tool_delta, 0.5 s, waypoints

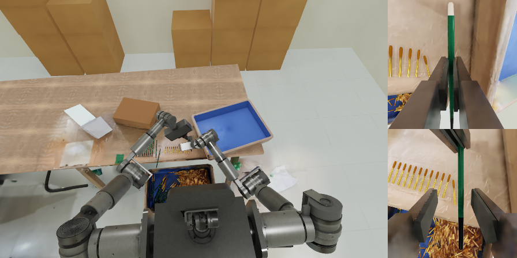R -61 1160 684, -22 86 46, 95 10 28, 32. L -77 1160 743, 41 91 11, 87 -42 25, 4. Camera 1256, -2 82 57, 100 3 0

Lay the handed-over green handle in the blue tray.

R501507504499500501499 L499501501500500500496
